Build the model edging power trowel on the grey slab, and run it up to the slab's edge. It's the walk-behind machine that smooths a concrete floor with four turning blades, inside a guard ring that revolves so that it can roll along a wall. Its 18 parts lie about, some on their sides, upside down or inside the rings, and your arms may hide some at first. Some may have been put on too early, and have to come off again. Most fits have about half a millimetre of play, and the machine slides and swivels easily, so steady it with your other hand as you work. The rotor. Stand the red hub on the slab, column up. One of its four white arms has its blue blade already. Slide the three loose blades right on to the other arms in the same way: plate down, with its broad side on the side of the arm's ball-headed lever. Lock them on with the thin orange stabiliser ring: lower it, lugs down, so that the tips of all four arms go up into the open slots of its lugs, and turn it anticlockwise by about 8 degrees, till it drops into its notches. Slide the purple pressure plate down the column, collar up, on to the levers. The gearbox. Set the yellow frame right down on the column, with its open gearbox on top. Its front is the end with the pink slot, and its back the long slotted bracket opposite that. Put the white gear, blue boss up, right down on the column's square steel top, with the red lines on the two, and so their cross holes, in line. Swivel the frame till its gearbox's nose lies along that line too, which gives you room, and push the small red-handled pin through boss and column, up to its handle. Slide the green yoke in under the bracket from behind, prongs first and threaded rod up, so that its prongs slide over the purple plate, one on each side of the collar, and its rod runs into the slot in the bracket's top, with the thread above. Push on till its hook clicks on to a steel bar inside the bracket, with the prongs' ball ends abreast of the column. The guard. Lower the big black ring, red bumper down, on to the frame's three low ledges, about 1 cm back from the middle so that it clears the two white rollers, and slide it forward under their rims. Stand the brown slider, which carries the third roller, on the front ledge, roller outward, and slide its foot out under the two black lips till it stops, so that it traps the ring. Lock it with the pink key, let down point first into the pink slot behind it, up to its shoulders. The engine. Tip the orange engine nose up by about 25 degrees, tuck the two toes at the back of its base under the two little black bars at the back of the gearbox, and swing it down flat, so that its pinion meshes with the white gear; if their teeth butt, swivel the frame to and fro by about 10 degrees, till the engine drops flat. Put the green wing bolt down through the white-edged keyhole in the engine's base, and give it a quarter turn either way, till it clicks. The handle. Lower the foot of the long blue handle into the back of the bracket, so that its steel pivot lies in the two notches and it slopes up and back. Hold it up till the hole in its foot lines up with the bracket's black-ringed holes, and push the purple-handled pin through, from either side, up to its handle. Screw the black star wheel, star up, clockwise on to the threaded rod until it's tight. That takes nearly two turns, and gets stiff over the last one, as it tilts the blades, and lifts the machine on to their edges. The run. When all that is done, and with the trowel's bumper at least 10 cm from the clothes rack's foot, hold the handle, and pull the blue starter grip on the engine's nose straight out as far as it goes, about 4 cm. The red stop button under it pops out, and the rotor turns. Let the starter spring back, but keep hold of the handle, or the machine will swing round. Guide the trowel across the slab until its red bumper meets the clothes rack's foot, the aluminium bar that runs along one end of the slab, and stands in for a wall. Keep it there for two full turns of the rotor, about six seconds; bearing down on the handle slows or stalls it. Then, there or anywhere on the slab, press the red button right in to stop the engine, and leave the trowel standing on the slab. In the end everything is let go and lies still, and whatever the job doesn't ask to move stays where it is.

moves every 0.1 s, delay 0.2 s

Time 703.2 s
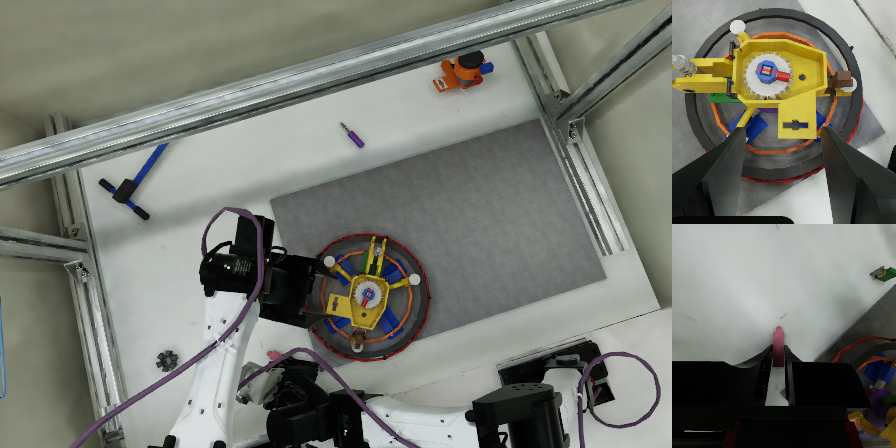C579 R473733228437565542535476591017 L496707258547588493479504402063

R508456508515486487490 L480496494518506511500
R508455509515485487490 L477499496522507513500
R509456509515485487490 L475501498524507515500
R508456509514484487490 L474502501525507515500
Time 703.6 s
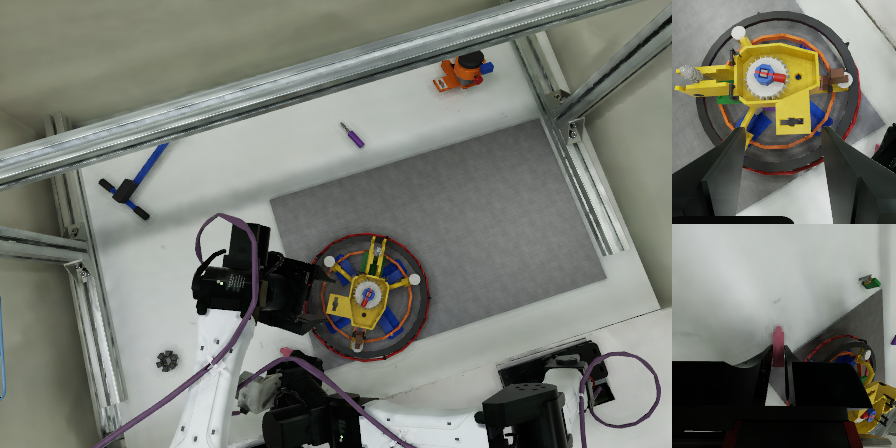C579 R479730230447574542516460590017 L495703257545589501475514404063

R508457508513484487490 L474502503526507516500
R509457509513484486490 L476503505523506515500
R509458508512484486490 L477503506521505514500
R510459509512483486490 L481505507514503511500
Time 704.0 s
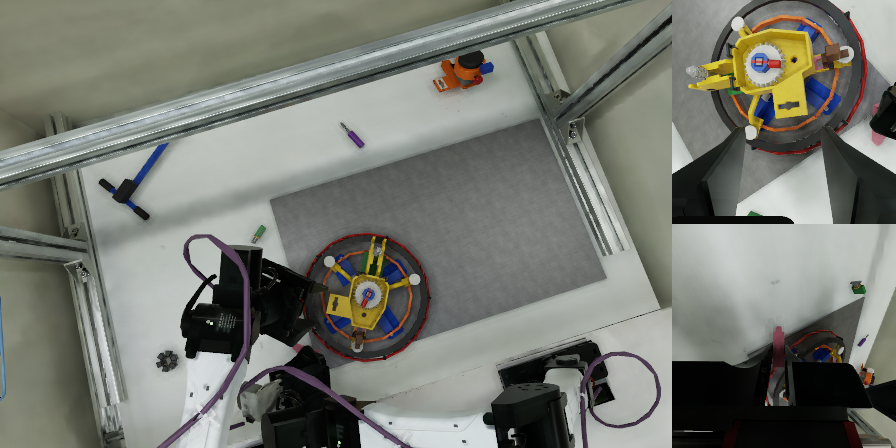C579 R484727232457579543493450586017 L491701255539590519467533412063

R511461509511483486490 L484508506509502509500
R512463509511482485490 L486509505505500508500
R511463508510482485490 L488510503503500507500
R510463508509482485490 L488509502502499507500
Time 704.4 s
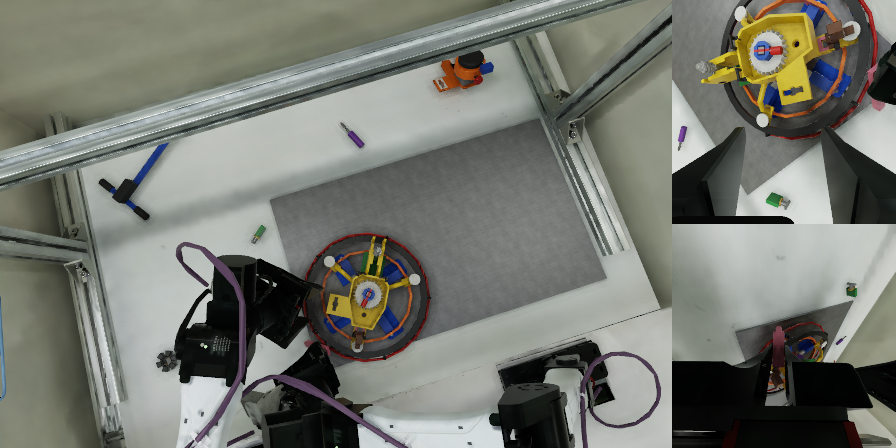C579 R490723234468584544470447579017 L488699256536588529462543418063

R511465508509482485490 L489509502502499506500
R512467507508482484490 L490507501501499506500
R513470507508481484490 L493504501501499504500
R512471507507481484490 L496501501
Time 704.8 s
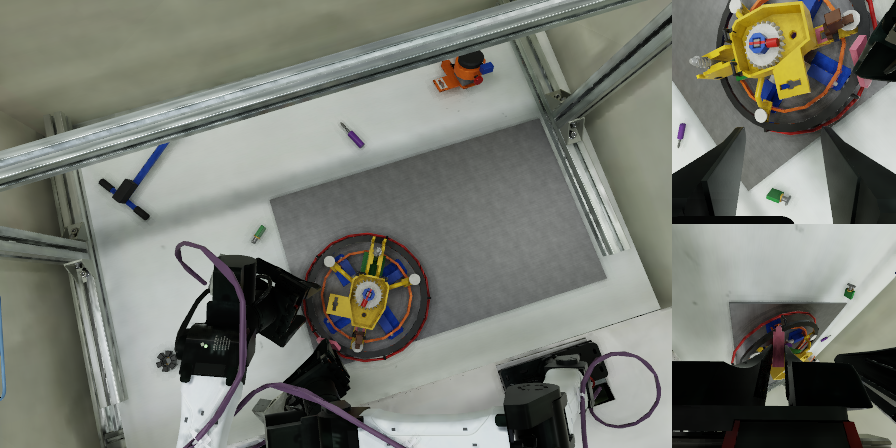C579 R495718236478586545447451569017 L487701256533589530460542419063

R512473507507480483490
R512473506506480483490
R511473506505480483490
R513476506504481482490
